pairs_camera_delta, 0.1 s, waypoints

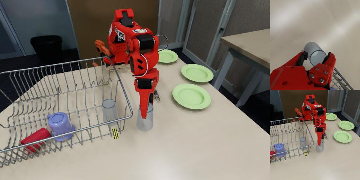R 32 46 391, 10 91 41, -32 41 -85, 40. Camera 382, 1 -75 -66

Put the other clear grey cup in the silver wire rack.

position x=+3 y=-33 z=-29 rotation rx=-6.0 ry=+1.3 rz=-2.1 grip=-40
